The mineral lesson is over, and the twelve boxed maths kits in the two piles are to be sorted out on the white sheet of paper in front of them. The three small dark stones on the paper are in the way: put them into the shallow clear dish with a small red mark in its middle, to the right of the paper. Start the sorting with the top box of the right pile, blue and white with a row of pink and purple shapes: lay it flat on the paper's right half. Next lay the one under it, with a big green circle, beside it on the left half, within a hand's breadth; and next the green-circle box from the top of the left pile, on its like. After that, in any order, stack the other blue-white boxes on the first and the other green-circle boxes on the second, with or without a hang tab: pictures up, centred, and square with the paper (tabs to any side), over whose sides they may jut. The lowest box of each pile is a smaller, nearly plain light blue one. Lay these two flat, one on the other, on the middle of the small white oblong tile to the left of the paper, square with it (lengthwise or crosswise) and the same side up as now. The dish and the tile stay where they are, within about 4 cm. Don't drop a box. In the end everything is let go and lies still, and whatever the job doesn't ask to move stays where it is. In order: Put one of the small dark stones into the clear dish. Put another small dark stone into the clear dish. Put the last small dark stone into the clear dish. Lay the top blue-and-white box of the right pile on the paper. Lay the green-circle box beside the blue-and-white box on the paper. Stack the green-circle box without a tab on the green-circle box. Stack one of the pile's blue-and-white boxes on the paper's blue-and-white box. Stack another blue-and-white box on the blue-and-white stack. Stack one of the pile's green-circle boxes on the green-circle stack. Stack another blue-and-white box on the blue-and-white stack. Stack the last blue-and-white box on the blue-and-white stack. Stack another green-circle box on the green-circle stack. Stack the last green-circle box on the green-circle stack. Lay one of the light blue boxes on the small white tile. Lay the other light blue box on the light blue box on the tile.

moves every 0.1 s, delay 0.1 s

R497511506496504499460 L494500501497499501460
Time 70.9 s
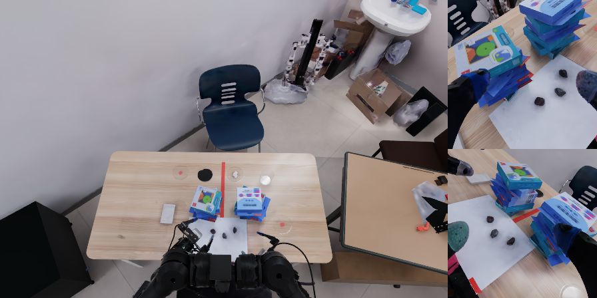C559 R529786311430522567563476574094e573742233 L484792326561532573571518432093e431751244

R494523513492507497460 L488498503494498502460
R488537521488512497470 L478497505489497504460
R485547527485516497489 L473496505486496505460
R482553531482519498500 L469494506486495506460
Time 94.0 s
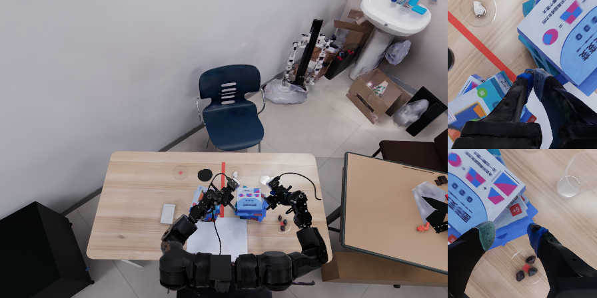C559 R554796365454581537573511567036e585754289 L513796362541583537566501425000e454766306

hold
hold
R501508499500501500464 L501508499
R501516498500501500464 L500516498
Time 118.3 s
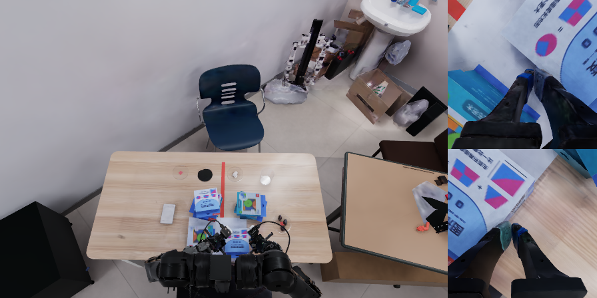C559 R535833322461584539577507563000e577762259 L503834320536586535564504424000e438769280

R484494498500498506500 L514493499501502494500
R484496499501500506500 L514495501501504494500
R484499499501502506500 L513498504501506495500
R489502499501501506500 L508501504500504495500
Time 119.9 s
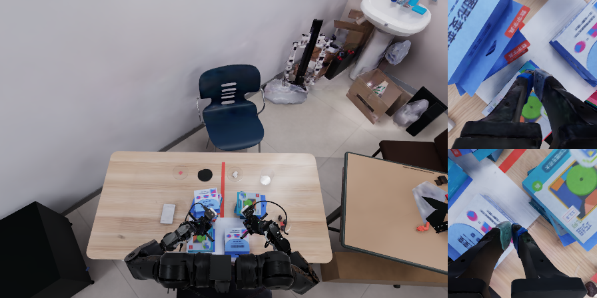C559 R524810340454581535572511569000e575765273 L486811335540584536567499426000e424757283

R456484555502494500500 L451483548502493501500
R460496551500494500500 L451494548501492501500
R464502548500495500500 L456500544501492501500
R476505536500497499500 L467502533501494500500
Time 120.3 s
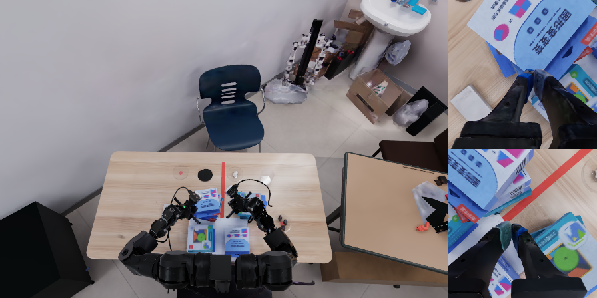C559 R506805363449580531565512575000e561769296 L466806354536584540573501432000e421752287

R483504525 L479501524501496499500
R493504512 L491500513
R498503504 L497499506
L501498502
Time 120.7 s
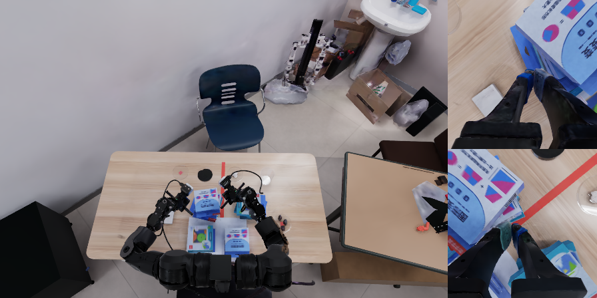C559 R502806369449581530564512576000e554767304 L461807360535584542576501435000e422752290

L500498501
L500498501
hold
hold
hold
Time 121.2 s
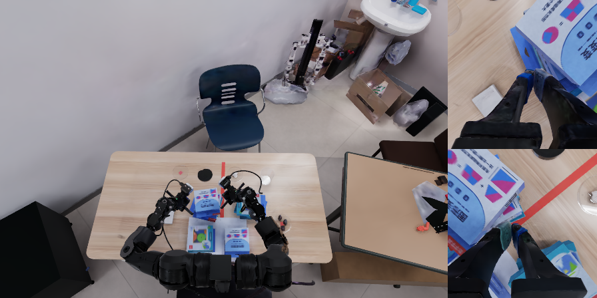C559 R501806369449581530564511576000e554767304 L461806360535584542576501435000e422753290

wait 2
R499510499 L501511500
R497521498 L503521500
R495524496 L505525499
R494522494 L508522497
R490512495 L511513499
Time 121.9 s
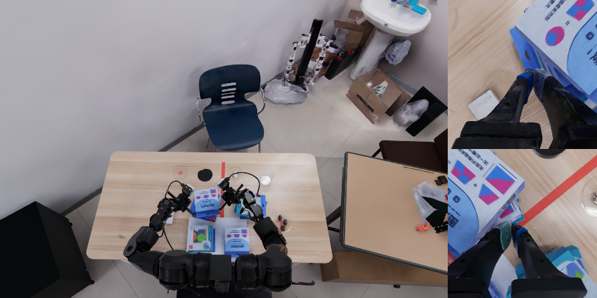C559 R500812370449580532564510576000e552767304 L463813361535583543576501435000e424755291

R487506495 L514507500
R483501495 L517502501
R482499495 L520500502
R485488493 L518489500
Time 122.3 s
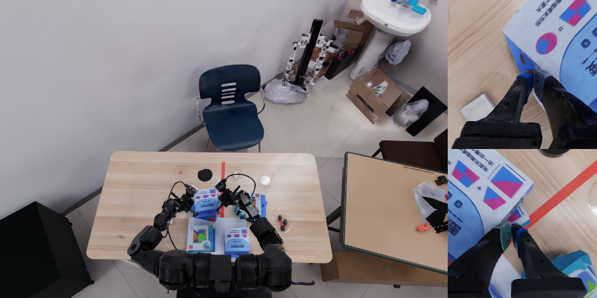C559 R497814370453582532566508575000e550768304 L465815362531585543578503437000e426757292

R487477492499497503500 L518477499500503498500
R495475487500497505500 L525477494501504496500
R502479483501499507500e520503489 L533481491503504495500
R517485470500500506500e533506476 L548485478502506495500
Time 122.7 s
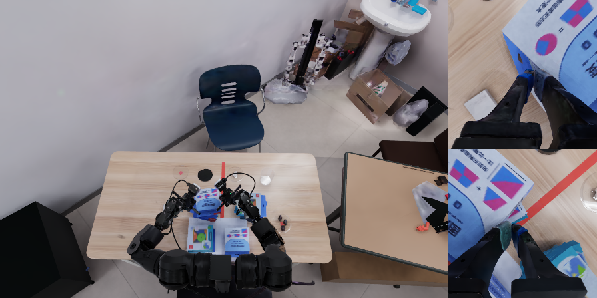C559 R501809367455583533568507573000e555768300 L469809360530585542577504437000e427757293

R527485461499500505500 L558486469501508496500
R536487455499501505500 L567489462500510495500
R538488454500502505500 L570491460500509495500
R535497452500502505500 L567500457500509495500e524523495
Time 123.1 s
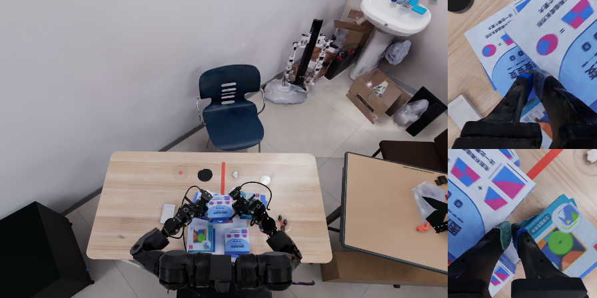C559 R520806352458584535572507569000e570767286 L487806348532586541573505432000e430761291

R531504452500502506500 L563507456500509495500e525523491
R519518447499501506500 L551520450499509494500
R509526445499502506500 L540529447499510494500
R495530448499501507500 L526533450498508495500
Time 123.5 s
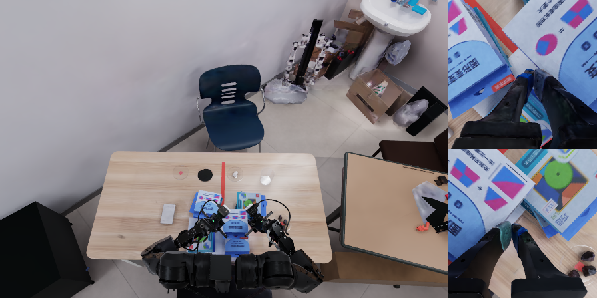C559 R534814335461583539576505564000e581760268 L502814332535585539567506426000e436767287

R489530454499501506500 L519532456498507495500
R484525470499500506500 L515527472499505496500
R483522480498498507500 L513524482499504496500
R483509491499498507500 L513510493500503495500
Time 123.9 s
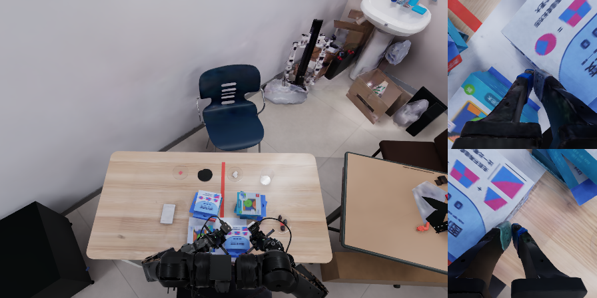C559 R535825324462583540578505562000e581758260 L503826322537586536564504424000e436768281

R484500494499497506500e494505496 L514500495500503495500
R485494498500497506500 L515494496501502495500
R485494498500498506500 L515494496501502495500
R485494497500498506500 L515494496501503495500
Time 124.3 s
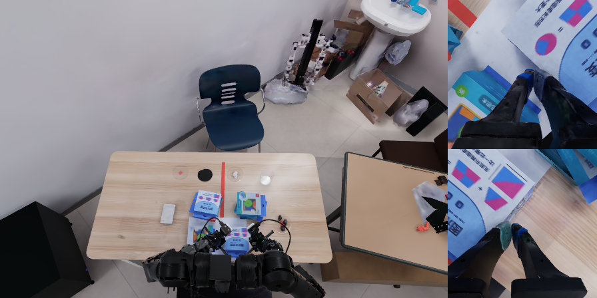C559 R535827323462583540578506562000e579759259 L503828321536586535564504423000e436769280

R485494496500498506500 L515493496501503495500
R485494496500498506500 L515493496501503495500
R485494496500498506500 L515493496501503495500
R486497496500498506500 L516496496501502495500
R486499495500497506500 L516499495500502495500
R491503496500497506500 L511502496500502495500
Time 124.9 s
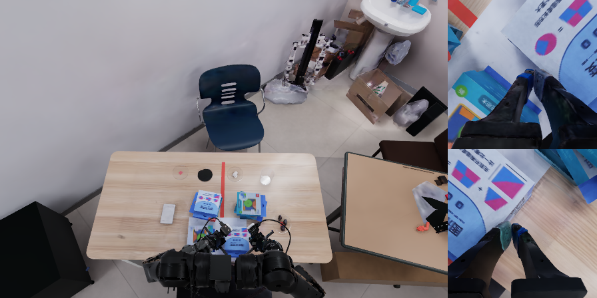C559 R535828323462583540578506562000e579759259 L503829321536586536565505424000e436769280

R495505497500497506500 L505504497500502495500
R502503497499498505500 L497503497500503495500
R509502498498499503500 L490503497500502497500
R510488498 L488490497
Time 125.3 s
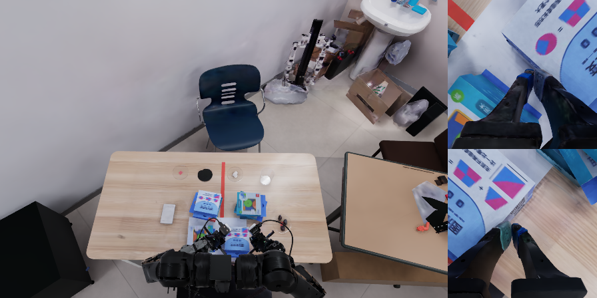C559 R535829323455580539576511564000e581758259 L503830321543583536562501422000e435768280

R510476499 L490477498
R508470517502497500500 L499470517496496497500
R508472533504495501500 L503472534492493495500
R516472554507494500500 L509471558491489494500
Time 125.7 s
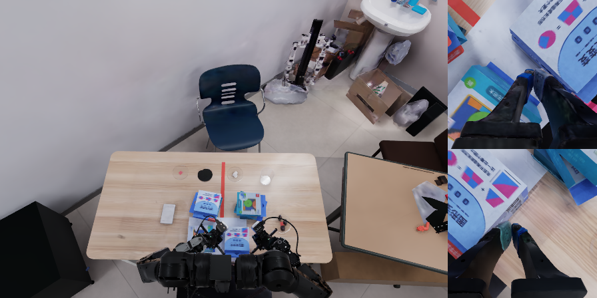C559 R538820328453579538573511567000e584756263 L500821325543585530566493425000e435766284

R524473563507493500500 L517471567488488493500
R531484566507494499500 L522481570488488494500
R533494565507496499500 L523491568489488496500
R526502550505497499500 L519500552490490497500e543496538
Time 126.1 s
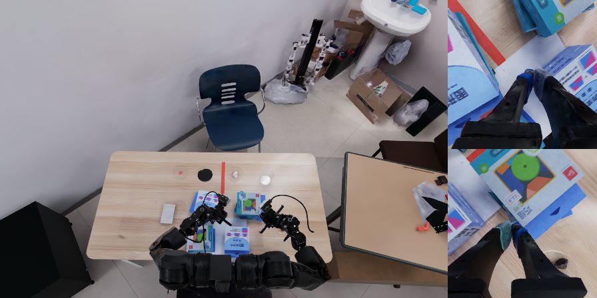C559 R549813352449576540565504576000e585757277 L509814350545587521576475440000e446767299

R520503539504498500500e498494538 L514501542492492498500e536492530
R513504525e504487530 L508503526494494499500
R512504516500499498500 L506502517496496500500
R507501508 L504500508
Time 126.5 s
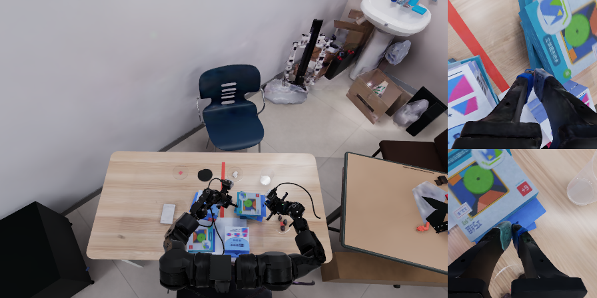C559 R554814363448574542563501577000e584756288 L513815361545587518580470449000e457766308

R502500502 L501500503
hold
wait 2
R499513498 L502513499
R497526497 L504526498
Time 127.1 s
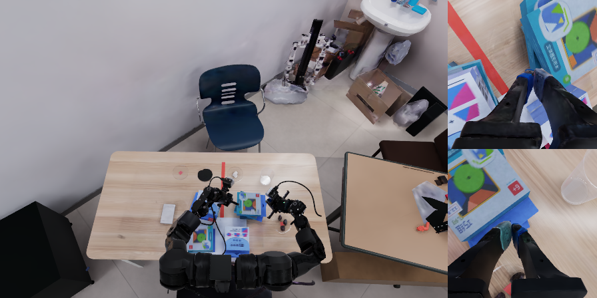C559 R555814365448574542563500577000e583756290 L513816363545587518581469450000e459765310

R495528496 L505527496
R494520498e495500509 L506523494
R491508502e500496508 L511512497
R487502501 L514505498
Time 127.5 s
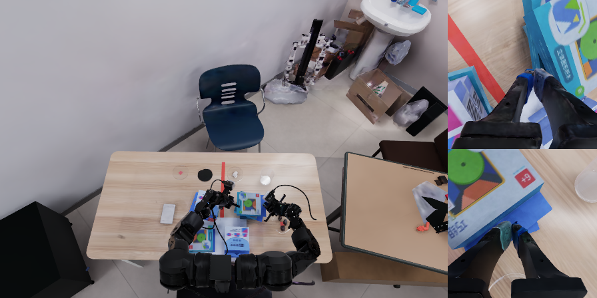C559 R552823363448575541563501578000e580758292 L516824362545587518581468450000e463765310

R485498501 L517500499
R480496501 L519498500
R481485499501499503500 L516487498e501495506
R481474497501498505500 L514475496501502497500e491496504
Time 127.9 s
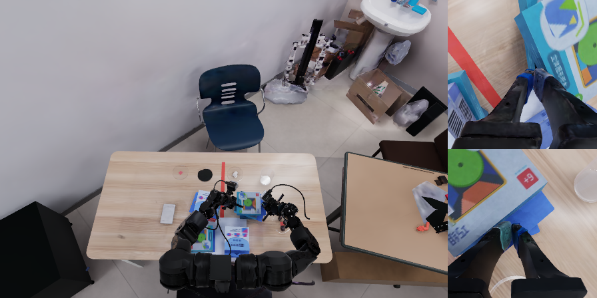C559 R551823364454578542565497576000e582756292 L518825362541590517583471453000e465765310

R475474489501496507500e514487494 L508474488502504496500
R470480482501495507500e513488492 L503478482502503496500
R463484466500493506500 L495484466500503496500
R458482459500493506500 L490484457500502496500
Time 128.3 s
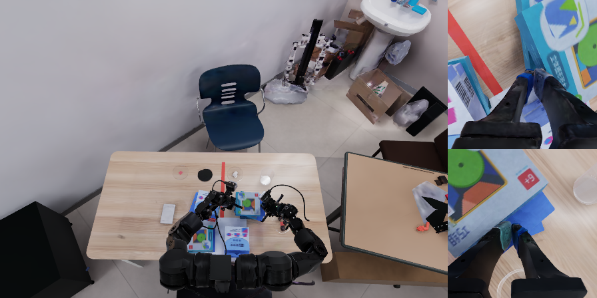C559 R547816359453577543565496576000e587752288 L514818357541589519583472452000e456766306

R450481448500492506500 L483483448500502496500
R446480444500492507500 L478482443501503496500
R439482439499491507500 L472485440500503496500
R437484438499490507500 L470488440500502495500
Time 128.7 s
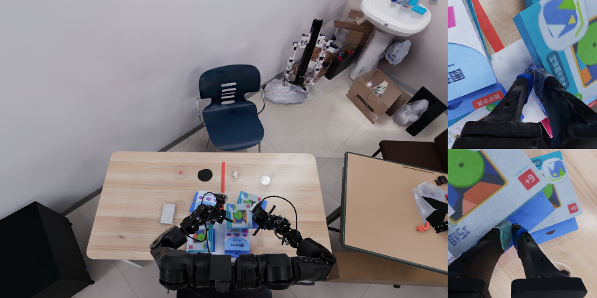C559 R533812341452578541561495579000e589750281 L501813337540590519584473452000e438765293

R430490444498490508500 L463494447500502495500
R425496451498491508500 L457500453500502496500
R419501466499491509500 L451507468500501496500
R417505477499491508500 L449512479499501496500
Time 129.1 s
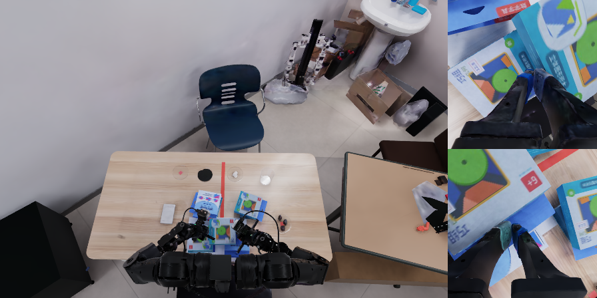C559 R514813326450578537555496583000e585756279 L482814323540590519584473452000e423756278

R426506490499492508500e450539504 L457514491499501495500
R436504498500493508500e454529504 L467513497500501495500
R457508500500496507500 L488514498500501494500
R471511498500497506500 L501517496499501494500
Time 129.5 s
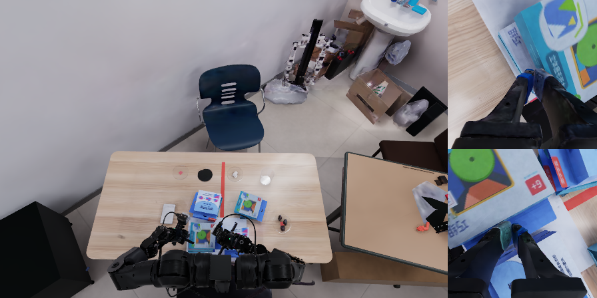C559 R491821324446578532549499587000e569769281 L459821322538590520585475453000e416746273

R482503498501497506500 L513510497500501493500
R485495498501498506500 L516501497500502494500e505509497
R485490499501498506500 L517496498500502494500
R485489499501498506500 L517496497500502494500
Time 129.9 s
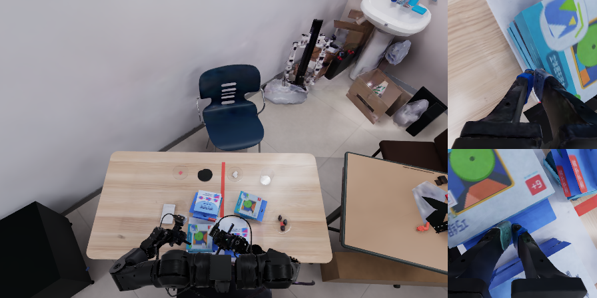C559 R490825324446578532549499587000e566771281 L458825321538590519585474454000e417747273

R485489499501498506500 L517496497500502494500
R485489498501498506500 L517496497500502494500
R485489498501498506500 L517496497501502494500
R485489499501498506500 L517496497501502494500
R485489498501498506500 L517496497500502493500
R485489498501498506500 L517496498500502494500
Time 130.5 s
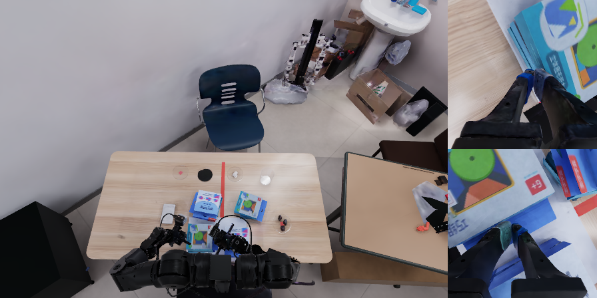C559 R490825324446578532549499587000e566771281 L458825321538590519585474454000e417748272

R485489498501498506500 L517496498500502494500
R485489499501498506500 L517496498500502494500
R485489499501498506500 L517495498501502494500
R485488498501498506500 L517497497501502494500
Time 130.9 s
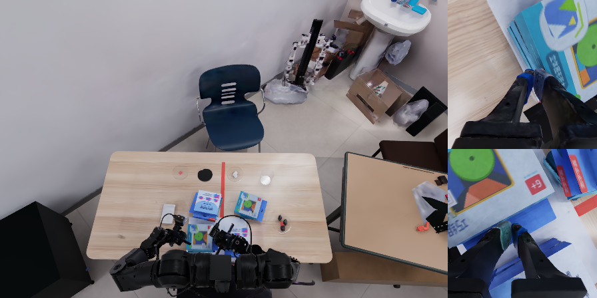C559 R490825324446578532549498587000e566771281 L458825321538590519585474454000e417748272

R485487497501498506500 L517498496501502493500
R490493497501498506500 L512501497500502493500
R494498498501498507500 L506504498500502494500
R502500498500498506500 L499502498500502495500
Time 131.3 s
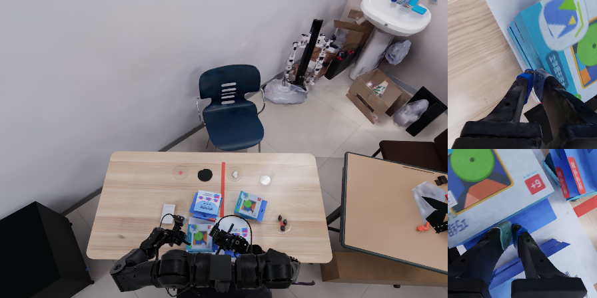C559 R490824324444576533548498588000e567771281 L458826321541589519583472452000e417747272

R510501498499499504500 L493500499500501496500
R510488498 L491487499
R508475500 L489476499
R503472512499505500500 L494474514504505502500
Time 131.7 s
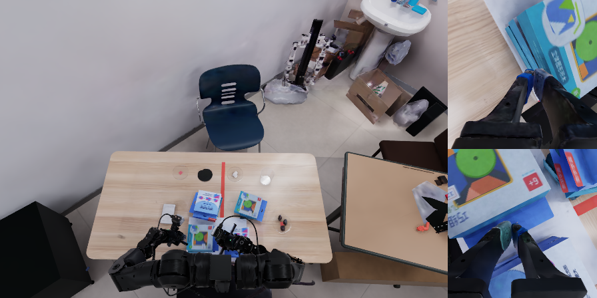C559 R493820323440574531546501589000e569769281 L457821321546587519581467452000e416746273

R502478524497511500500 L498480527507509503500
R503479539496516500500 L502480546511512503500
R505478547496518500500 L504480557514513504500
R509484552496519500500 L508485564515513504500
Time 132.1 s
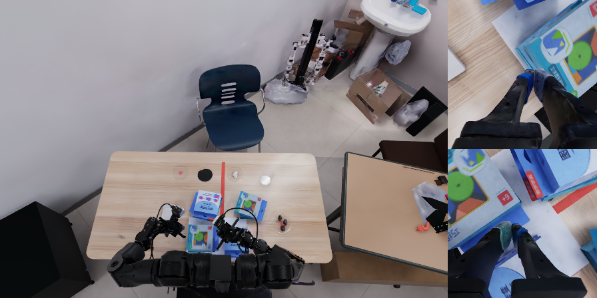C559 R495813335448577537563505578000e568769284 L456814336545587522574478436000e417747279

R513492553496519500500e481505515 L512491564514514504500
R515498550495518499500e481504515 L513495559513513504500
R514498545495517500500 L512495556512511504500
R511498535497513500500 L509496542509508504500
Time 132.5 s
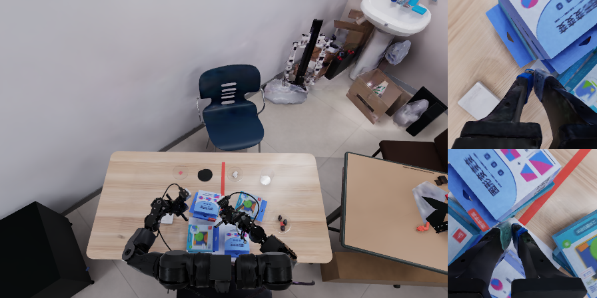C559 R500811352457579543578509562000e562771290 L460812355545585528562493422000e424755290

R509499526498510500500 L508497532507506503500
R504500512498506500500 L503499516503503502500e503494515
R502500505 L501500505e498493507
hold
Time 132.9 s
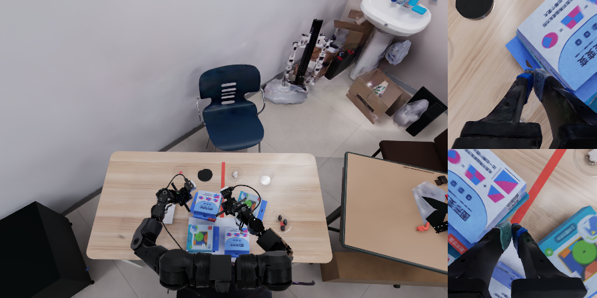C559 R503810361462580546584510553000e559770294 L464811366546583531556500417000e429756298

L497501500
L498501500
L498501500
hold
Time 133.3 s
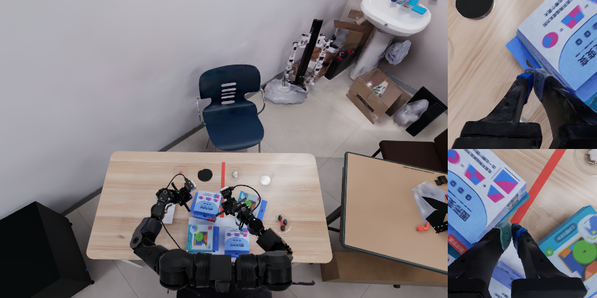C559 R504811361462581546585510552000e558770294 L464811366545584531556501417000e428755299

hold
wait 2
R498511500 L501512500
R496522500 L503523500500501500500
R494524499 L507525498
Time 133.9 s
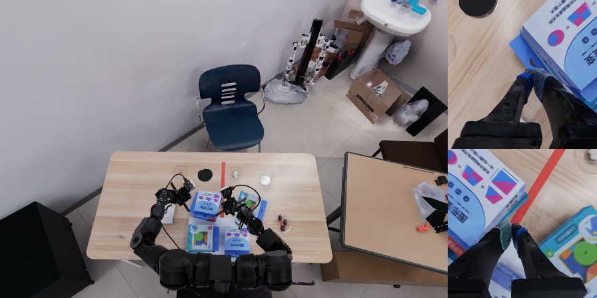C559 R503813362462580546585511551000e557771294 L462814367544584533557503418000e429756299

R494522498 L511521496
R490513499 L513512496e501497504
R487506500 L516506494e498495504
R482500501 L518499496
